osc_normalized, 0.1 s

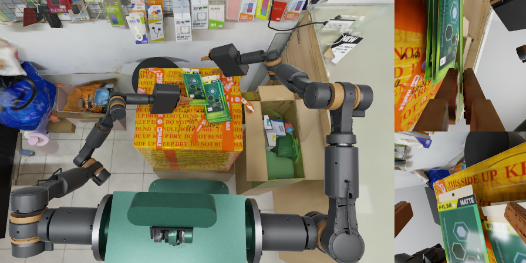R 632 -81 103, 24 74 -63, -19 -60 -77, 72. L 473 -5 94, 17 -93 -33, 23 -29 93, 4. Camera 30 -41 1020, 32 0 -95, 3 -100 1

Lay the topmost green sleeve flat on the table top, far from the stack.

[0.000, 0.000, 0.000, 0.000, 0.000, 0.000, -1.00, 0.041, 0.196, -0.036, 0.072, -0.030, -0.045, 1.00]
